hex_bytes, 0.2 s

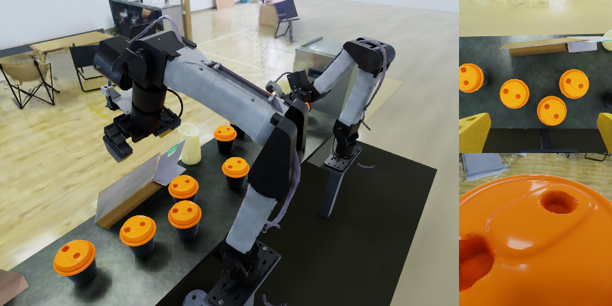R 155 573 1073, -77 50 39, 45 0 89, 71. L -192 354 497, -33 89 31, 64 -3 77, 94. Camera 663, 0 61 79, 100 0 0

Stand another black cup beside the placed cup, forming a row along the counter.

7887E286D948801760441800800800800800800000
